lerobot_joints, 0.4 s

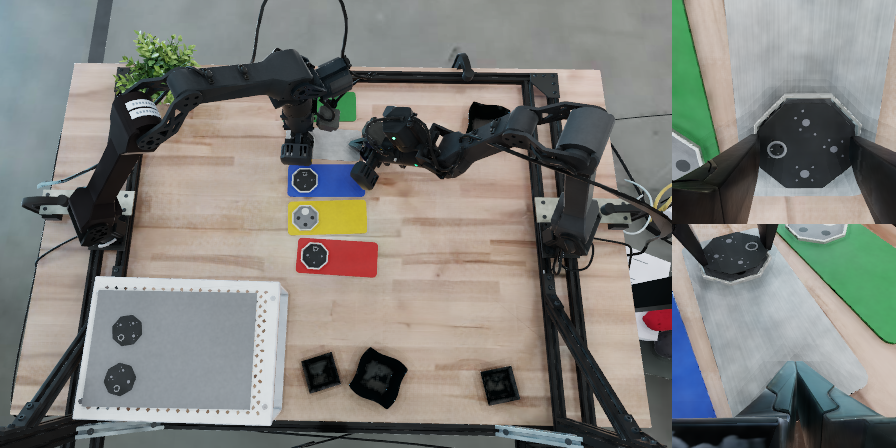R joints -26 116 46 33 0 1, 205 -43 12, 35 72 -60, 89 -45 0, 0. L joints 29 135 106 -63 0 32, 216 73 21, 0 0 -100, -100 5 0, 47. Camera -216 -15 938, 25 1 -97, 2 -100 -1
{"right_j1.pos": -26.1, "right_j2.pos": 116.3, "right_j3.pos": 45.7, "right_j4.pos": 33.1, "right_j5.pos": 0.3, "right_j6.pos": 0.5, "right_grip.pos": 0, "left_j1.pos": 28.8, "left_j2.pos": 134.8, "left_j3.pos": 106.2, "left_j4.pos": -62.7, "left_j5.pos": -0.4, "left_j6.pos": 31.8, "left_grip.pos": 58}

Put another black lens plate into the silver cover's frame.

{"right_j1.pos": -26.1, "right_j2.pos": 116.3, "right_j3.pos": 45.7, "right_j4.pos": 33.1, "right_j5.pos": 0.3, "right_j6.pos": 0.5, "right_grip.pos": 0, "left_j1.pos": 28.7, "left_j2.pos": 134.9, "left_j3.pos": 105.8, "left_j4.pos": -62.4, "left_j5.pos": -0.4, "left_j6.pos": 31.6, "left_grip.pos": 53}
